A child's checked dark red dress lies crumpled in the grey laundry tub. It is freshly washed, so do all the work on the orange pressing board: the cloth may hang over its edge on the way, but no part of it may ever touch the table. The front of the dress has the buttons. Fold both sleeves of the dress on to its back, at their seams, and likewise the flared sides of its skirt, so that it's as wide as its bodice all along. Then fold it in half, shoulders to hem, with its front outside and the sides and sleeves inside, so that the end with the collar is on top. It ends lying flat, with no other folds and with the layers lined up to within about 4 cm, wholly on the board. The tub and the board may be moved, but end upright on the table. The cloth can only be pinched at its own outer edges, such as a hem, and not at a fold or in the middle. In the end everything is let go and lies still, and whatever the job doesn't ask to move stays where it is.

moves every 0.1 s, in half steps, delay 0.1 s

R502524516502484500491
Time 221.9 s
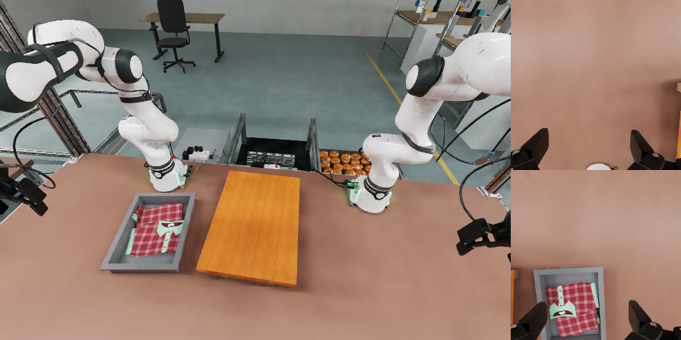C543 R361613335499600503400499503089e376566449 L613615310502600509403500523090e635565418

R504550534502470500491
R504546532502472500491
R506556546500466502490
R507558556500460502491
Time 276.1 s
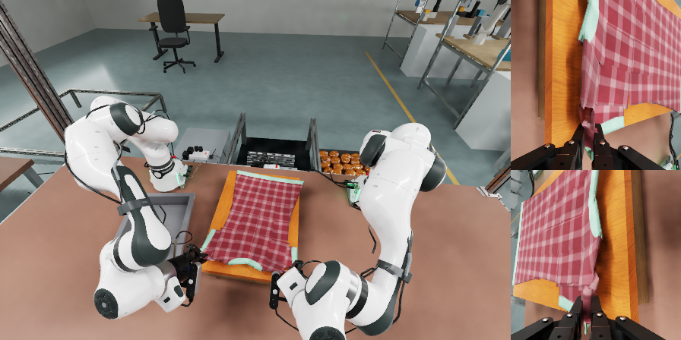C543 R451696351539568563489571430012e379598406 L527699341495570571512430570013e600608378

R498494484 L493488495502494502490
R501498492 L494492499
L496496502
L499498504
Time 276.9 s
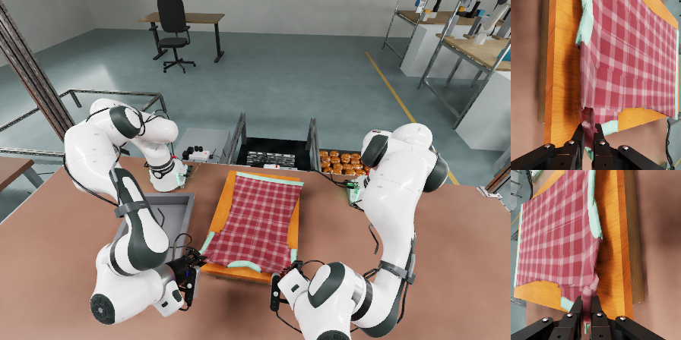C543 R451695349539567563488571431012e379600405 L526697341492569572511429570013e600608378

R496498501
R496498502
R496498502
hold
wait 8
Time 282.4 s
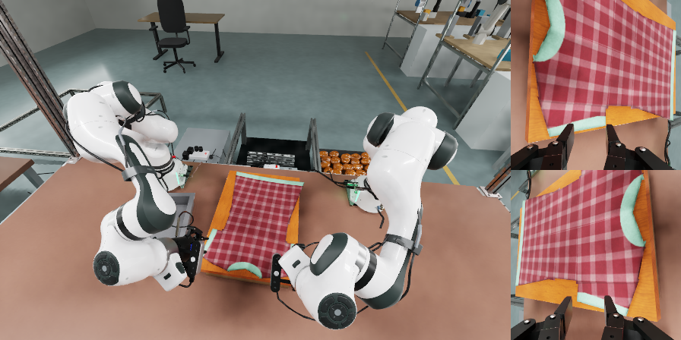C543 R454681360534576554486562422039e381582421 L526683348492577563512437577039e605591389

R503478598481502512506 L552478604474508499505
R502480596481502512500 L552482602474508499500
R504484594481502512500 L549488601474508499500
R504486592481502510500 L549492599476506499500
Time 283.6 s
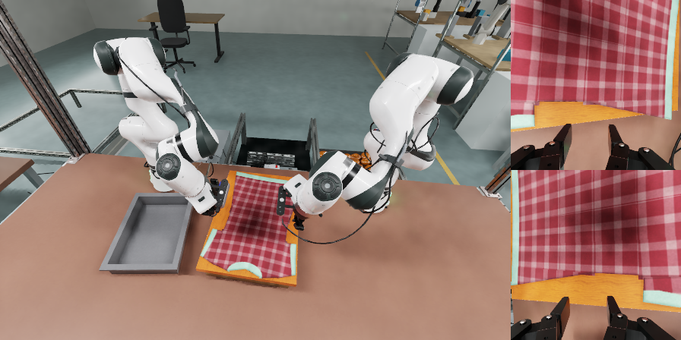C543 R461680402521591536480540410045e392563469 L535679389496591542517459590044e623565426

R521488586479502511500 L545504583474502499500
R523488586479504509500 L545502583474502499500
R523488586481504509500 L543502583474502499500
R523486586481504509500 L543502583474502501500
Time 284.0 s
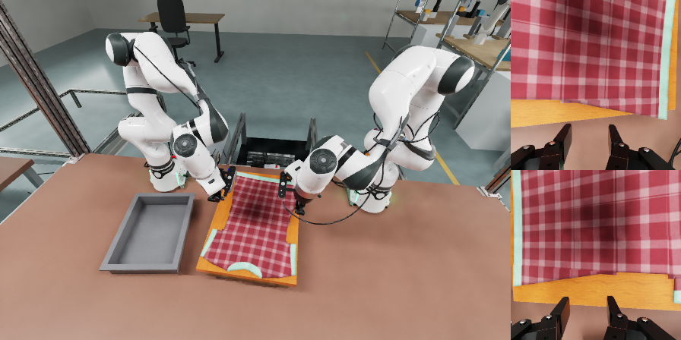C543 R464681415516594529479532408045e393564485 L538680401497594534518467593044e630563437

R525488585479502509500 L541504581472502502500
R527488587479502509500 L541506581474502501500
R529492587481502509500 L541508579474502503500
R530494589481502507500 L539512580476502503500
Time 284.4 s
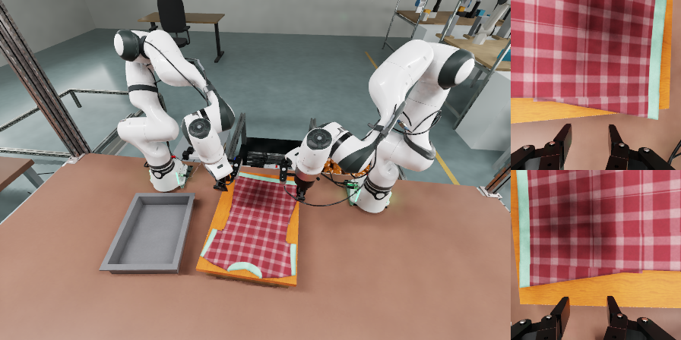C543 R467683428511597522478524405045e392567499 L541681414499597525519475595044e637563447

R532496589483502506500 L538514578478502503500
R532498589483502506500e461528576 L536516578478500503500
R532500591483502506500e458526566 L534518576478500505500
R534502592484500504500 L534522576478500505500
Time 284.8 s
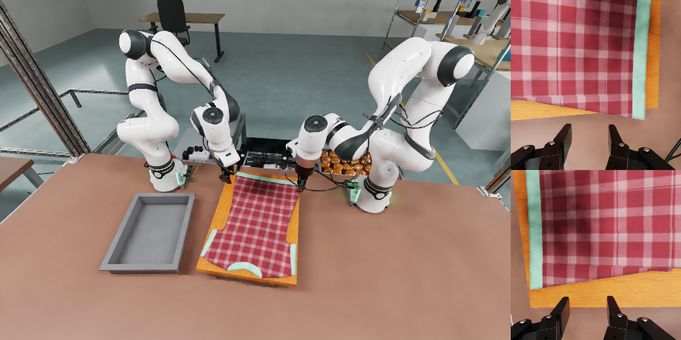C543 R469686440506599514477515404045e389570509 L544683428501598518521482596044e644564454

R537504596484500504500 L534522574478500505500
R534506594486500504500 L536522572478500505500
R529498569488500502500 L528516545482500504500
R528496563490500501500 L527514537485500506500
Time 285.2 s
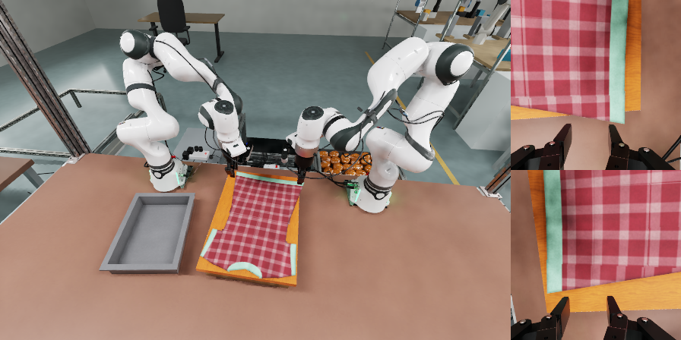C543 R472689453502600508477509403045e385573515 L547687441502599511522489597044e649565459

R528494559490502499500 L524512531485500506500
R530494563492502499500 L522514531487500506500
R529490551494500499500 L519510522487500506500
R526486549494500499500 L516508516489500506500
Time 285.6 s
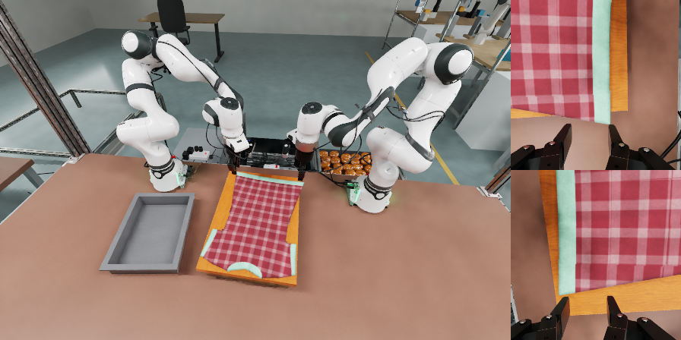C543 R473692459499600505477504403045e384575518 L549688447502600507523493597044e652566462

R528484545 L516508512489498506500
R530484545496500497500 L515508510489498506500
R532482544 L515508510489498506500
R532482542496500497500 L515506508491500507500
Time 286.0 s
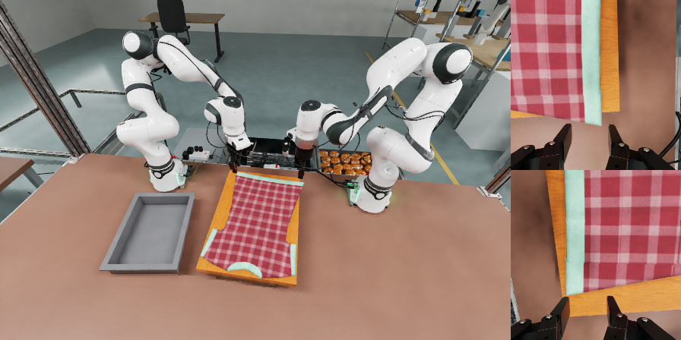C543 R474693462498600503477502403045e383576520 L550690451503600505523495597044e653566463

R532480542 L515504506491500507500
R532480542 L514504502491500507500
R530480543496500497500 L514504502489498507500
R529478537 L512504498491498507500
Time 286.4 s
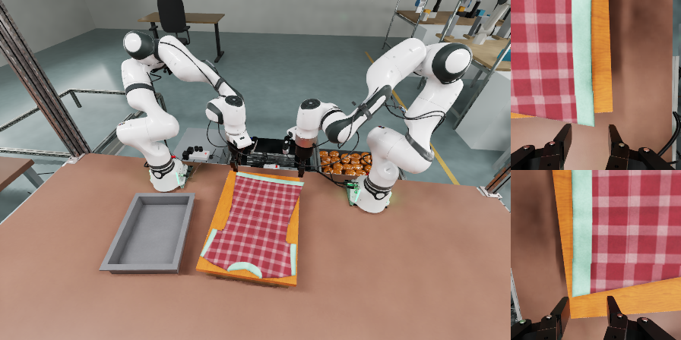C543 R474694465497600502477501403045e383576521 L551690453503600503523496597044e653567463

R528478533 L511502493491498507500
R526476527 L511500489493500507500
R525476525 L510500487493498507500
R525476525 L510500487493500507500
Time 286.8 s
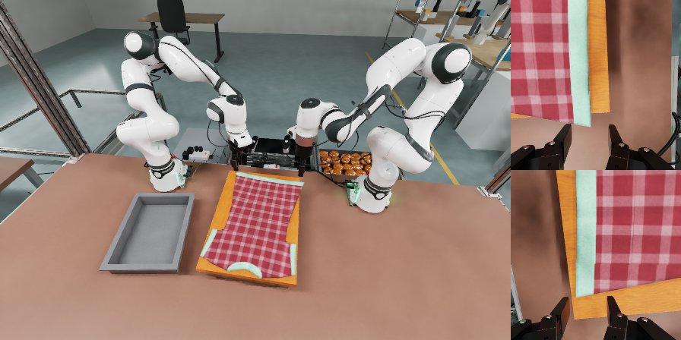C543 R475694466497600501477500403045e382577522 L551691454503600503523497597044e654567464

R525476525 L510500487493500507500
R521478523 L508498487493500507500
R512484517 L507498489495500505500
R503490508 L503496494
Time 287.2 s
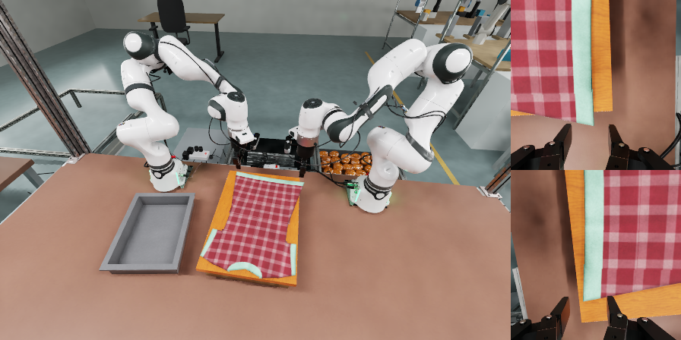C543 R478691469500600499478499403045e381577522 L552691453500600500523500597044e656568465

R496496502
R496498499
L497502504
L499504504
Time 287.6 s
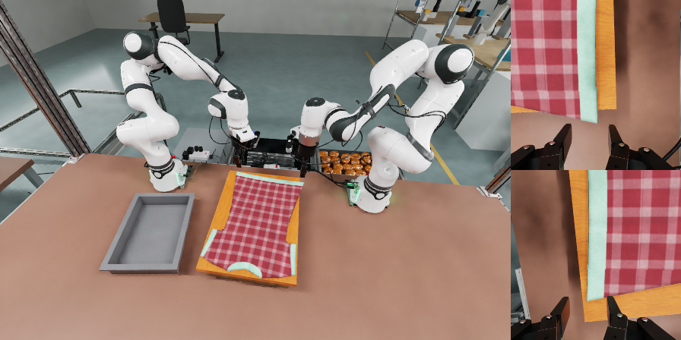C543 R478691469499600499477499403045e380578523 L552690452499600499523502597044e659569466

L499504504
L499504504
L499504504
L499504504
L499504504
L499504504
L497504504
L497502504
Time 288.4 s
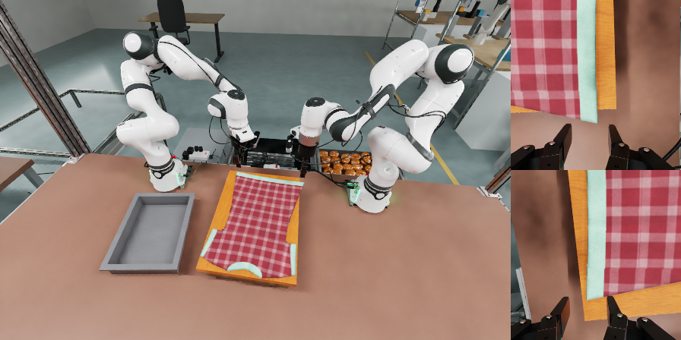C543 R478691469499600500477500403045e380578523 L552690452499600499523501597044e658569466

L496502502
L494500503
L494498501
L494496501
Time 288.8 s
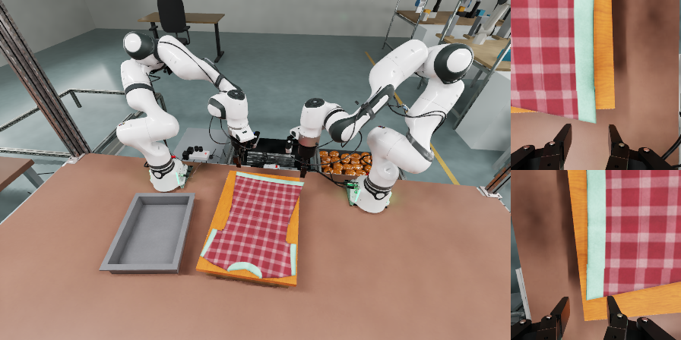C543 R478691469499600500477500403045e380578523 L552691453500600500523500597044e658568466

L496496499
L498498496
L499498496
L501500496
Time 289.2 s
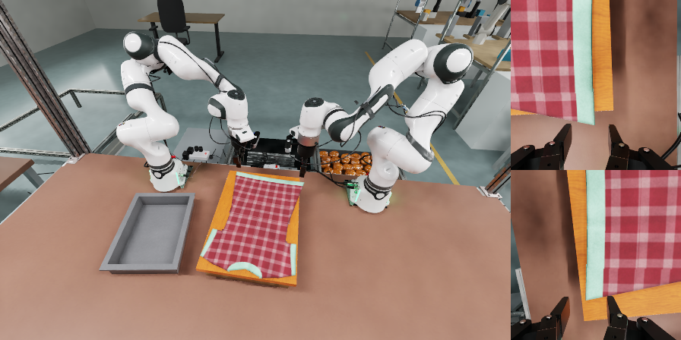C543 R478691469499600500477500403045e381578523 L552691453500600500523500597044e657568466

L501500496
R504526499502502500500 L496522497500494500500
R508544497502504500500 L492540497500492500500
R511554494500506500500 L488554500500490500500
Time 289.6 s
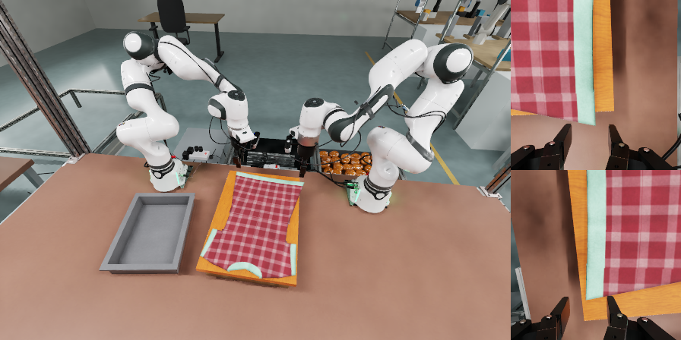C543 R478693469498600500477500403045e382578522 L551691453499600500523500597044e655568465

R515554492500508498500 L492560503500488498500
R513546494502508498500 L495556507500488498500
R514532498501508496500 L499540506498488498500
R512524500501506496500 L501532504498492498500
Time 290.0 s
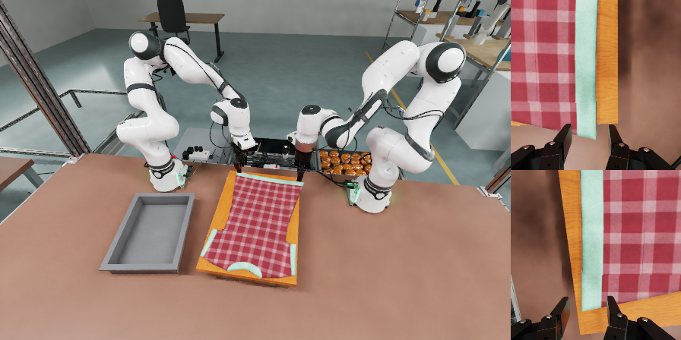C543 R478700468497600501475500403045e388576520 L549699453500600501519499598044e648566463

R512520502499504496500 L502526500496494499500
R510520503499504496500 L502524498496494501500
R510522501498504496500 L504524498494496501500
R508522501497504494500 L506526497494496499500
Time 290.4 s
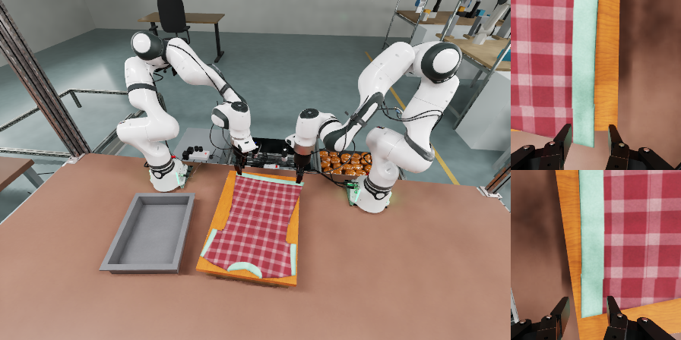C543 R479703468497600501475500403045e390576518 L549702454500600502518498598044e644565461

R508522499497504494500 L508526497494496499500
R506516499499504496500 L507520495494496499500
R504512498 L507516493494496499500
R504508498499504496500 L507512493494496499500
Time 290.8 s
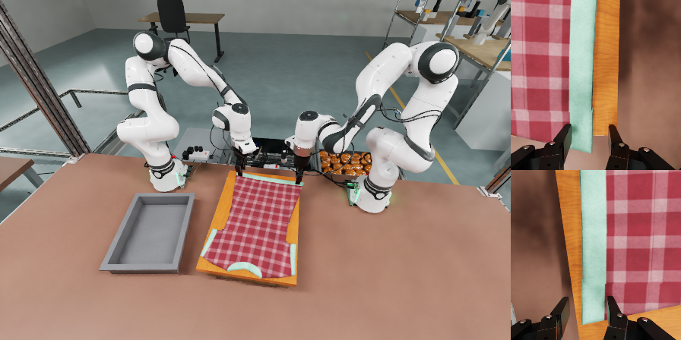C543 R479705468497600501475500403045e391575518 L548704454500600503518497598044e642565460

R506504497498504496500 L507508493492498499500
R506504497498504496500 L507508493492498501500
R504504498498504496500 L507506493492498501500
R502504500 L507506495494498501500
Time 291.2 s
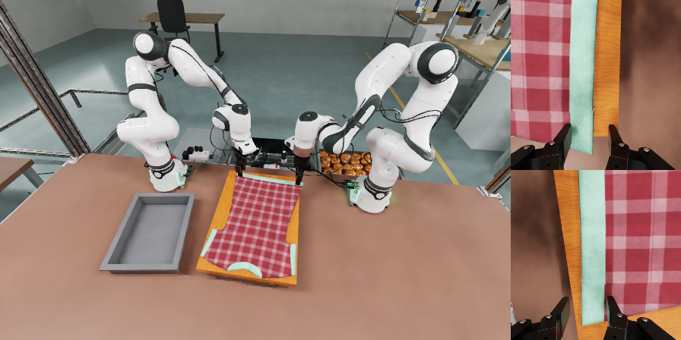C543 R480705468498600501475500403045e392575517 L549704454500600502517498598044e641565459

R500504500 L507504495
R498504498 L503502496
R496504499500502500460 L502498498498498500460
R496502501500502500460 L500498498498500500460
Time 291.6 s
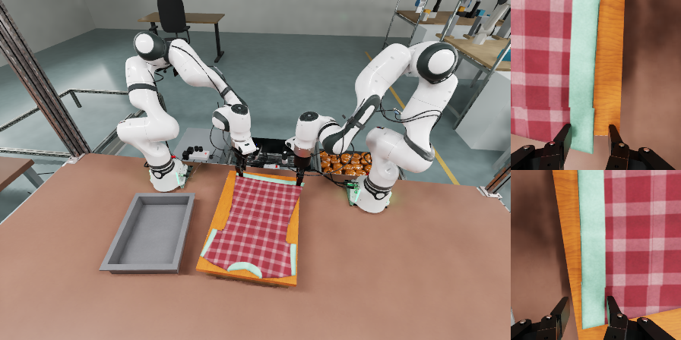C543 R480705468499600500474500404045e392575517 L549705453500600500517500599043e641565460

R498500500500500500460 L500498498500500500460
R500500502500500500471 L500498498500500500474
R500498502500500500485 L500498498500500500488
R500498502500500500488 L500498498500500500488
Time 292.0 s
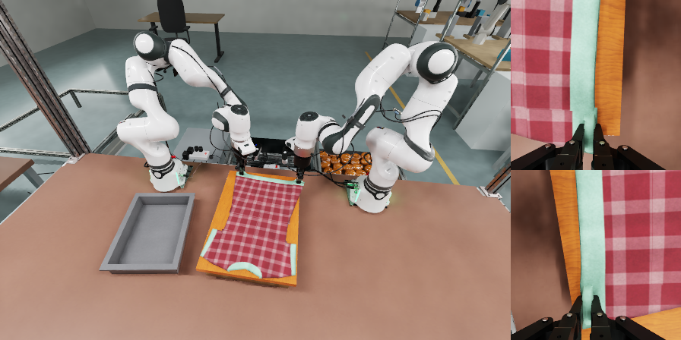C543 R480706468499600501473500404012e392575517 L549705453500600500517500599012e641565460

R500498502500500500488 L500498498500500500488
R500498502500500500488
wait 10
R491462491500496500490 L505460489500504500490
R480424484500492500490 L511422478500508500490
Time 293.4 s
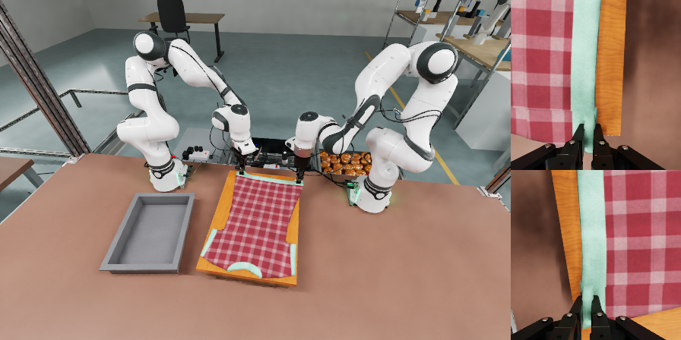C543 R480705468499600501473501404012e390575517 L550705453500600500516500599012e643565461

R471394465498484500490 L509388463498516500490
R463380446492476503490 L506368453497522504490
R462380422484466504490 L498366440493530505490
R462380408480462505490 L493372426491536505490
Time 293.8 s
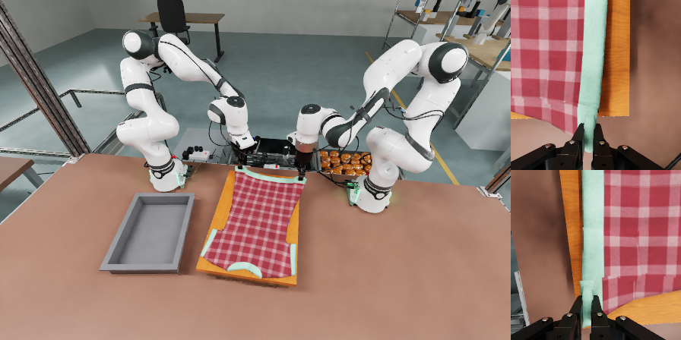C543 R478690463500600504480504402012e383574517 L550689445501600499524501597012e653567464

R465380400481458507490 L488382421490538503490
R465382400481458507490e480512521 L484388419492540501490
R470396409483454508490 L480406426492542497490
R473412419485450510490 L479420430491546495490
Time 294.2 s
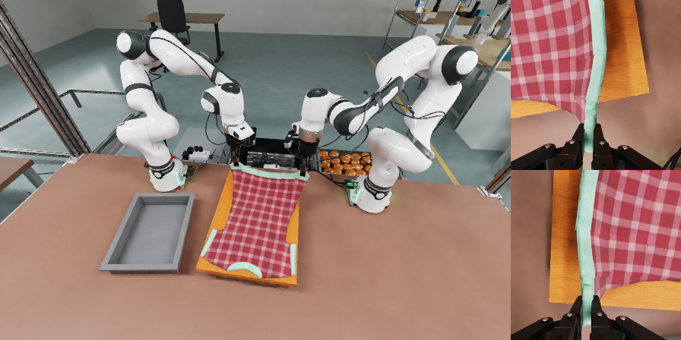C543 R474673449500600497499497400012e379575518 L548672432498600493543507590012e660569466

R477428430485446512490 L480438440491548495490
R480438436486444514490 L481448446491550493490
R482444438488444514490 L479456450493550493490
R484446438490444515490 L478458452493552491490
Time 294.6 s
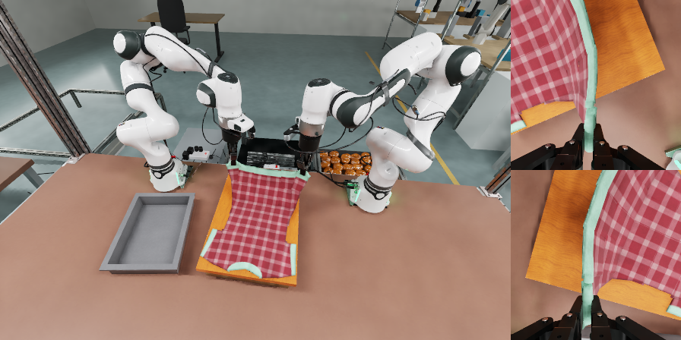C543 R472664439499599490524490403012e378574517 L545662423497599487563512577012e660569465

R486448437490444515490 L475460451493552491490
R488450437492444515490 L474462451493552491490
R490454441492444515490 L472468455495552491490
R493456444492444515490 L471472461494552489490
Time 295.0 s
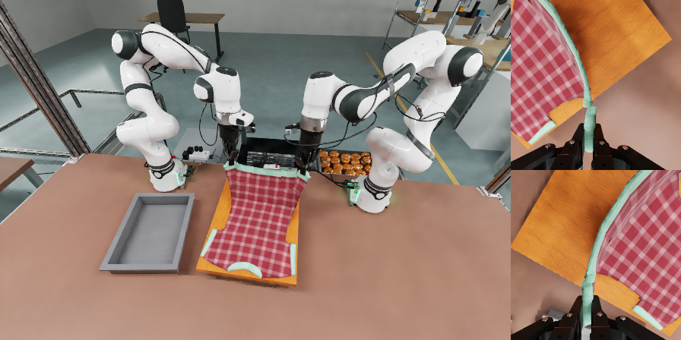C543 R471657431498599484549487414012e378572514 L543654415495598481580516557012e660569464

R496462452494444517490 L470480470496552486490
R501468460496442519490 L469486476498554484490
R504474465496442519490 L468492484498554484490
R504476469496442519490 L466496488500554482490
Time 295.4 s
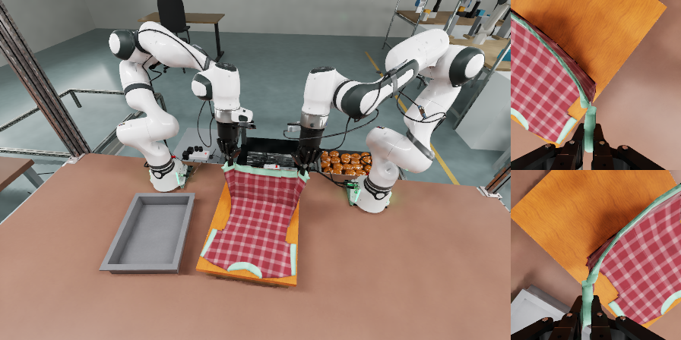C543 R471653425497598480570488430012e378570511 L541649409494597477593514534012e659568462

R506478471496444519490 L466498490498554482490
R506478471496444519490 L466498490498556482490
R508478471496442517490 L468500490498556484490
R509480473496442517490 L469500492498556484490
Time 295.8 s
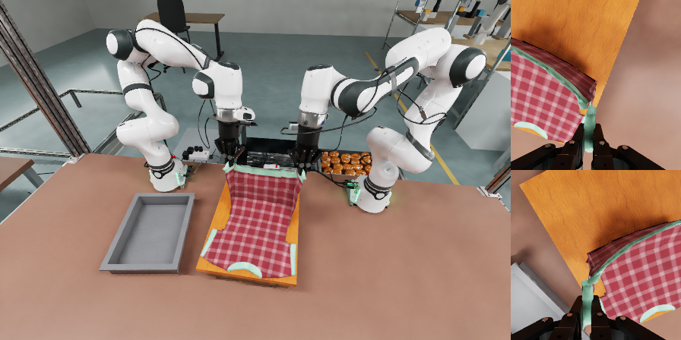C543 R471651422496597478587493451012e378569507 L539647407494597475599508508012e658566459

R509484477496442517490 L471504498498554484490
R512488482496442517490e495486464 L470508502498554484490
R517494490496442517490e495486464 L471516512498554484490
R520498497496442517490 L470522518498554482490
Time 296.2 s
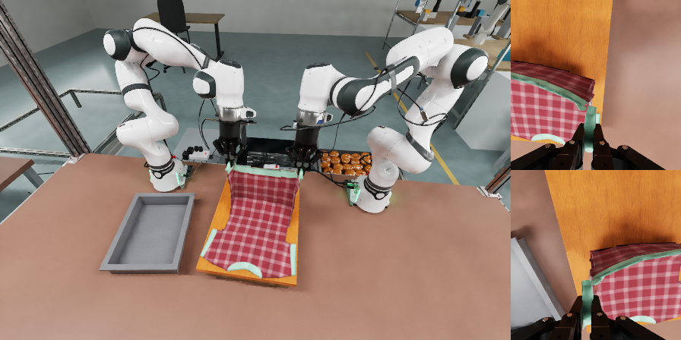C543 R472650421495597476597499476012e377567504 L537646406494596473598501482012e657566456

R521506505496444519490 L471530528496556482490
R522510511494444519490 L472534534496556482490
R524514515494442519490 L475538538496556484490
R524516517494442517490 L477542539498556484490
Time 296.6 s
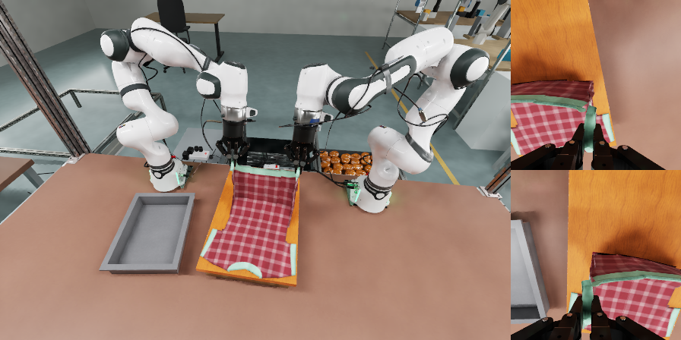C543 R475652424495597475600506502012e376566500 L535648411494596472590493457012e657565454

R523524525494442519490 L482552547496554484490
R522532531492444519490 L487558552494554485490
R522544542488448520490 L490570562492550485490
R523552550486450520490 L493578571488548485490
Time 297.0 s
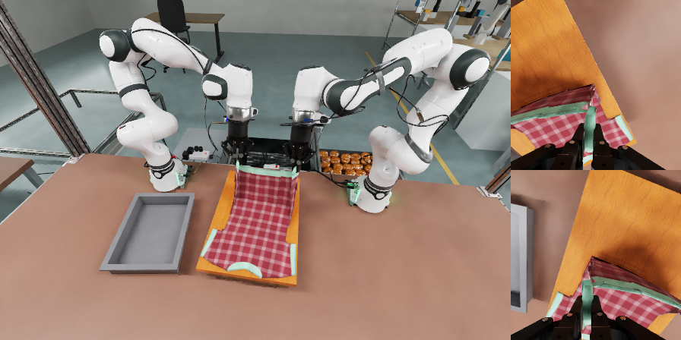C543 R479657430494596473595513527012e377565498 L535653417493595470576485437012e657565453

R520546542486460516490 L494570565490538487490
R518548544486460516490 L497572567488538487490
R520548544486460516490 L497574569488538487490
R517544536488464516490 L496568561491534489490
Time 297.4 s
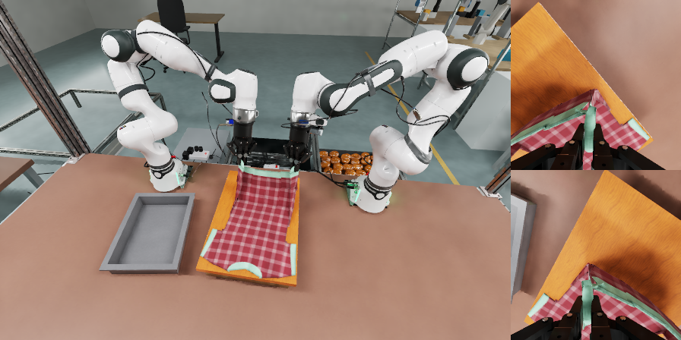C543 R482665440493594467588522543012e378565497 L536661427493593464563476426012e657565453

R519550540484466516490 L496576565487532490490
R519554540480470517490 L498580565483528490490
R518546530482476514490 L497570555485522492490
R518552532479480513490 L498578561483518492490
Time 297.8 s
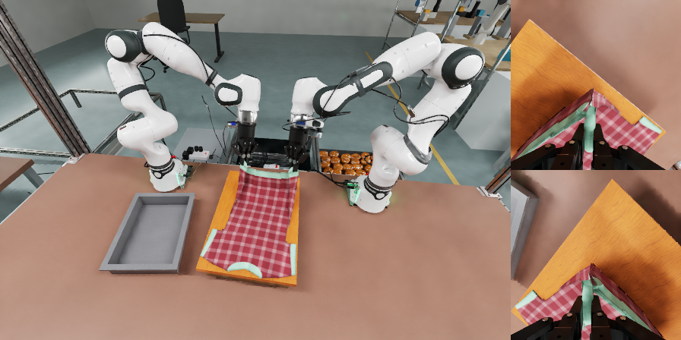C543 R483673448491591460578531553012e381565495 L537669434491590457550466420012e655565453

R520556532475480513490 L498582563481518494490
R519544520479486511490e553496459 L497572555485514496490
R522550527479486513490e568496437 L500578561483514494490
R524548527477486513490 L501578558481514494490
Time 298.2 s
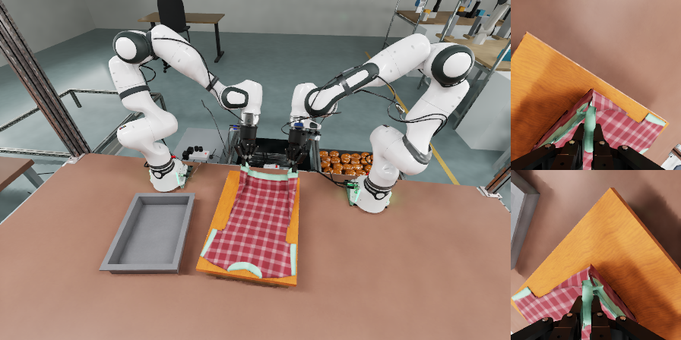C543 R484681454490586449572541556012e388564491 L537676441489584447544456421012e649564454

R523536519481490512490 L500568550485512496490
R525534525483492510490 L504566550483508494490
R527528521483494510490 L503560542481506496490
R527526521481496510490 L501554542481504496490
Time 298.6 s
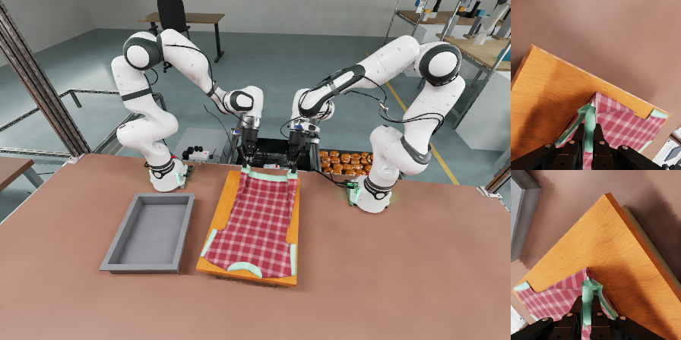C543 R485687458488578438566552554012e398565479 L539683446486577438539447425012e642563454

R525522519489498507490 L497546539489502495490
R525522521491500507490 L495542537491500495490
R524514513491498505490 L492540533493500495490
R521506507486498504490 L494538531494500497490
